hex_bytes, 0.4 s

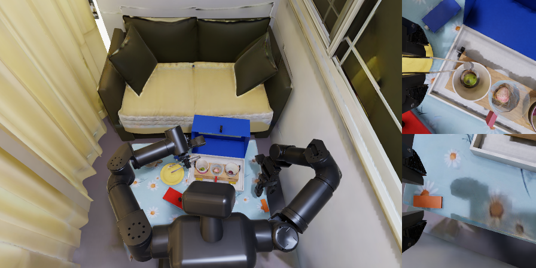R 358 1310 457, 3 97 -23, 97 3 25, 39. L -71 1223 611, 12 99 8, 33 3 -94, 26. Camera 1392, 1 84 55, 100 -1 0

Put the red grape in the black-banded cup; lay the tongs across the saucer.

7F980184B8047BB83D83B505708B7F795579605B3F
